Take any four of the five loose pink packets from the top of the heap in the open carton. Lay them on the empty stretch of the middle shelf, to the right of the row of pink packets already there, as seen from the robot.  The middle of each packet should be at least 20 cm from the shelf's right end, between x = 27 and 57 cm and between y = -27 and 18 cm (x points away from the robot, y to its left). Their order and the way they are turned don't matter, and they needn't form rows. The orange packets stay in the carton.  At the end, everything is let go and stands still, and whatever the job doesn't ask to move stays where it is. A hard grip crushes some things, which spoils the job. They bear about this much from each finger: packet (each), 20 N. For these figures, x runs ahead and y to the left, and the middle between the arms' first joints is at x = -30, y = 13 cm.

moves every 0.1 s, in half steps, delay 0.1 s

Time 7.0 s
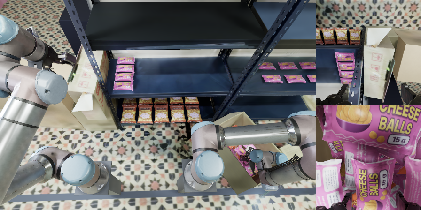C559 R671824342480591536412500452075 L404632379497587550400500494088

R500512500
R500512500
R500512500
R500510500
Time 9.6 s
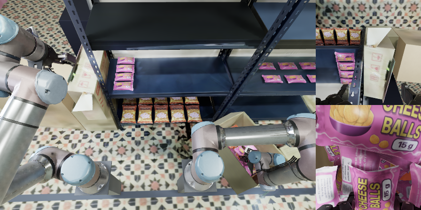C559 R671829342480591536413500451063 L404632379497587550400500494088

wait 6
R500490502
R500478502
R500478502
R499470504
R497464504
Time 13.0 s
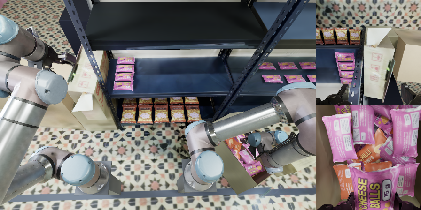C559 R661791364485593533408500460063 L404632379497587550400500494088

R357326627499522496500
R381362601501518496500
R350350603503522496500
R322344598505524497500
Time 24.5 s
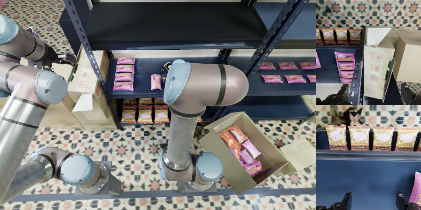C559 R534726433501591542400504494075 L404632379497587550400500494088

R720518418490494498500
R739518394490492500500
R689516408494494501500
R690516390496494501500
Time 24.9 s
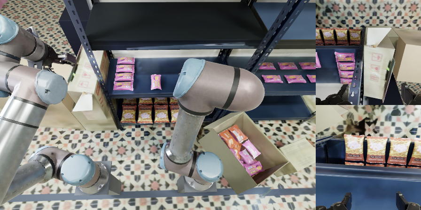C559 R561728424501593538400505491075 L404632379497587550400500494088

R685516375497494504500
R689516353499492504500
R684516338503492505500
R669516331506494503500
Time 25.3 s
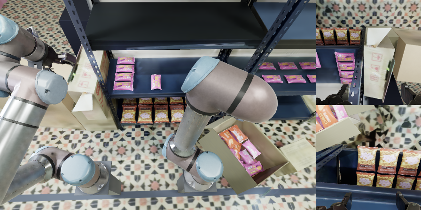C559 R584730410499593536401504488075 L404632379497587550400500494088

R648514333510494502500
R625512341512496500500
R604512353514496501500
R585510368515498499500
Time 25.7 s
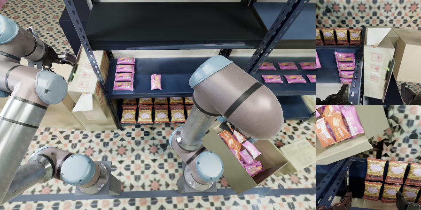C559 R603732390497592539401503486075 L404632379497587550400500494088

R567508385515498497500
R551506404513500496500
R539504426511500496500
R526502448509500496500
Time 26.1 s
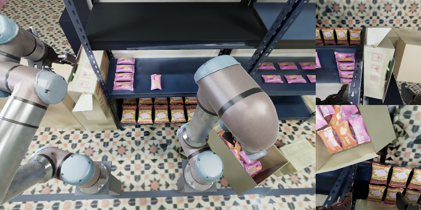C559 R612733375497590544401504485075 L404632379497587550400500494088

R517502467507500497500
R510500482
R506500491
R503500496
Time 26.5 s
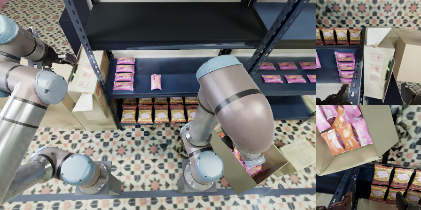C559 R614733370499588547401506485075 L404632379497587550400500494088

hold
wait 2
R508502500
R528506501500498498500
R558514503500496498500
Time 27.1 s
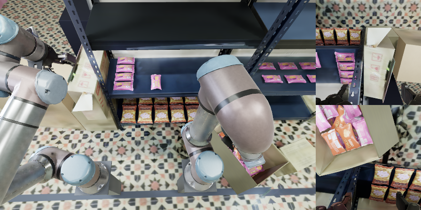C559 R615733370499588547401506485075 L404632379497587550400500494088

R597524505499492494500
R633542506500488492500
R669564502500484490500
R696590497500480488500
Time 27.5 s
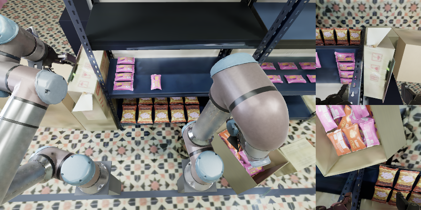C559 R624736370499588547402508482075 L404632379497587550400500494088

R716622489500478488500
R724654478499476485500
R673628481500480490500
R669654472500480488500
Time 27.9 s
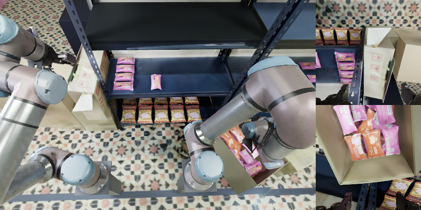C559 R646746370499588547404512475075 L404632379497587550400500494088

R662678462500480488500
R664712452501478486500
R626676461500482490500
R615694455500482490500
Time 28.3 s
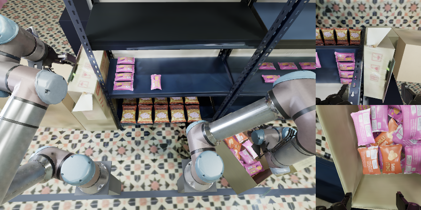C559 R669769365500588547408518466075 L404632379497587550400500494088

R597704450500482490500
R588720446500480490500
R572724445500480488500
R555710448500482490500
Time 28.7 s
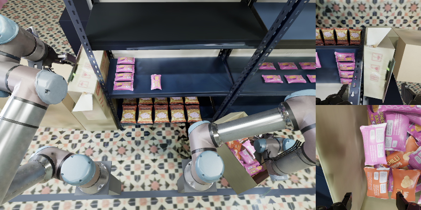C559 R681789360500588547411521460075 L404632379497587550400500494088

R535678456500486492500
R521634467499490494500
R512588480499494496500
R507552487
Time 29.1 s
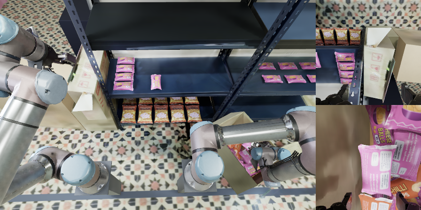C559 R687814354500588547415525453075 L404632379497587550400500494088

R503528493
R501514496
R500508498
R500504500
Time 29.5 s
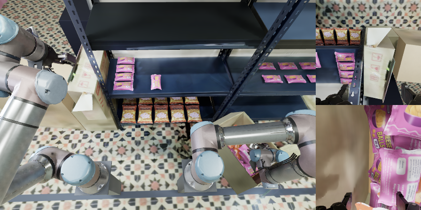C559 R688819353500588547416526452075 L404632379497587550400500494088

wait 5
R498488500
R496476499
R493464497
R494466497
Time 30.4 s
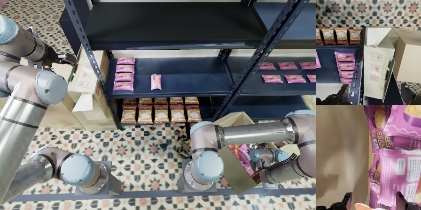C559 R688819353500588547416526452075 L404632379497587550400500494088

R496474497
R498484498
R500490498
R500494498
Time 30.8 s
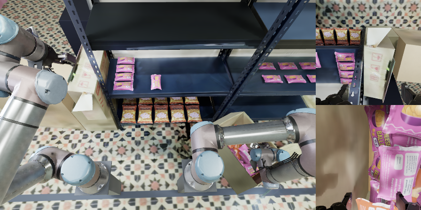C559 R687815353500588547416526452075 L404632379497587550400500494088

hold
hold
hold
R497508495499500504500
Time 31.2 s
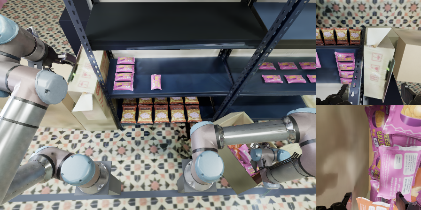C559 R687815352500588547416526452075 L404632379497587550400500494088

R489522484493498513500
R477538469485496526500
R468550455479494537500
R459552449476494540500
R460544456479494537500
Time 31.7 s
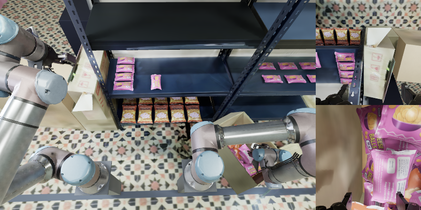C559 R685818349492590542415516450075 L404632379497587550400500494088

R469530470484494528500
R479520482491496517500
R487512491494498509500
R493508497
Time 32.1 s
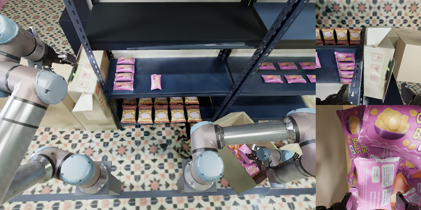C559 R681822345480591536415502448075 L404632379497587550400500494088

R496506499
R498504502
R498504502
hold
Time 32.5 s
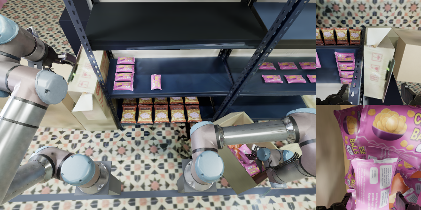C559 R681822344479591535415500448075 L404632379497587550400500494088

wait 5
R502504500
R502510500
R502514502
R502516502
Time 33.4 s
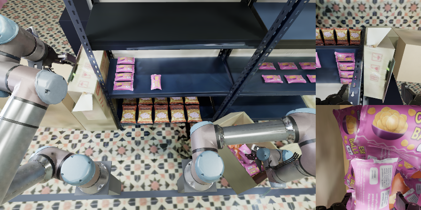C559 R681823344479591534415500448075 L404632379497587550400500494088

R500516502
R500514502
R500510502
R500510502
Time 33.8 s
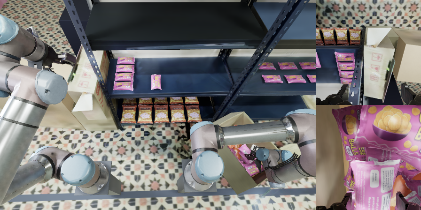C559 R681825345479591534415500448075 L404632379497587550400500494088

R500510502
R500510502
R500510500
R500510500
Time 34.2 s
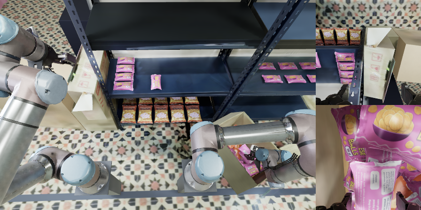C559 R681826345479591534415500448075 L404632379497587550400500494088

R500508500
R500508500
R500508500
R500508500
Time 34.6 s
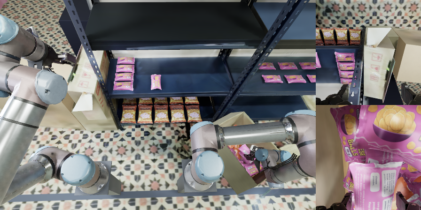C559 R681827345479591534415500448075 L404632379497587550400500494088

R500508500
R500508500
R502508500
R502508500
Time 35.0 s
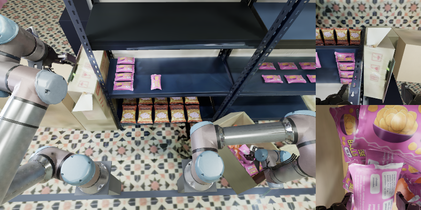C559 R681828345479591534415500448075 L404632379497587550400500494088

R502508500
R500506500
hold
hold
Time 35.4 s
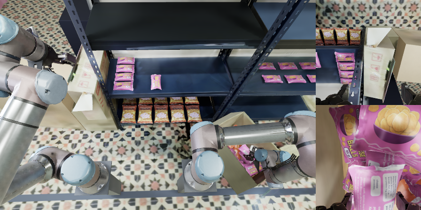C559 R681829345479591534415500448075 L404632379497587550400500494088

hold
hold
R500500500500500500488
R500500500500500500488
R500498500500500500488
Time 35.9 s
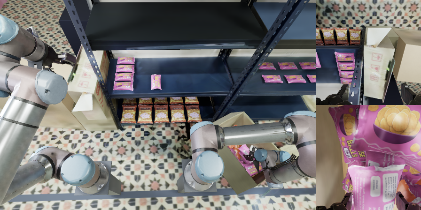C559 R681829345479591535415500448075 L404632379497587550400500494088

hold
R500498500500500500495
hold
hold
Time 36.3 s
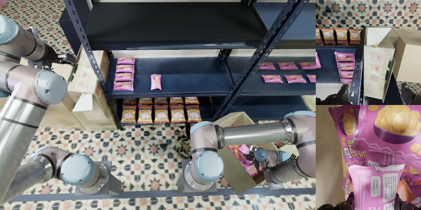C559 R681829345479591535415500448063 L404632379497587550400500494088

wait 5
R500488502
R497478504
R497478504
R495472505
R495466505
R493460507
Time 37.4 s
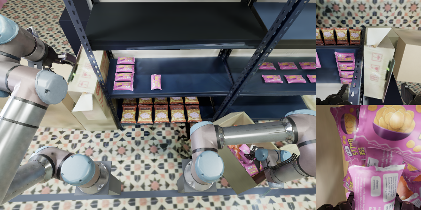C559 R680826345479591535415500448063 L404632379497587550400500494088

R493462507
R490460510
R488460512
R487458514
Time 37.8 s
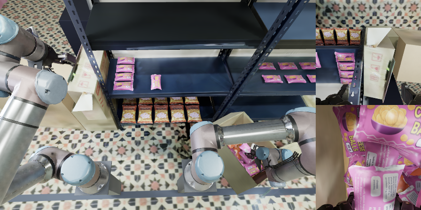C559 R680821346479591535415500448063 L404632379497587550400500494088

R488466512
R492476509
R495486507
R497494504
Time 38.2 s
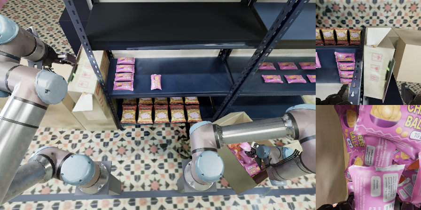C559 R678817347479591534415500448063 L404632379497587550400500494088

R498498502
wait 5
R499492506
R493470525500502500500
R482434551498506500500
